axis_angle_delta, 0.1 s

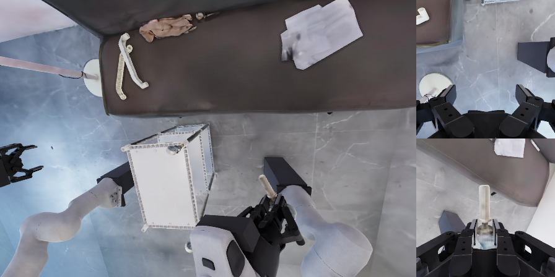R 302 -341 591, 14 -47 -87, 42 -77 48, 21. L 330 572 416, 1 0 -100, -100 3 -1, 85. Camera 513 -261 882, -22 17 -96, -5 -98 -17

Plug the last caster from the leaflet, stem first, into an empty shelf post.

right position: 1.4 5.3 0.3; rotation: -0.49 -0.12 0.86 14.5; gripper: 0.0
